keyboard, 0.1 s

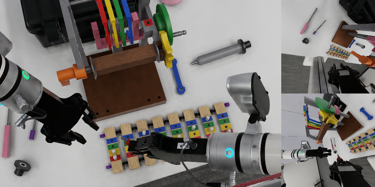R -5 631 128, -84 52 14, 50 85 -15, 10. L -97 639 162, 49 85 -16, 69 -27 68, 28. Camera 822, 0 94 34, 100 0 0

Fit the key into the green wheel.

R> d1 r3 w3 k2 e1 x10 L> a4 f4 i1 e1 j1
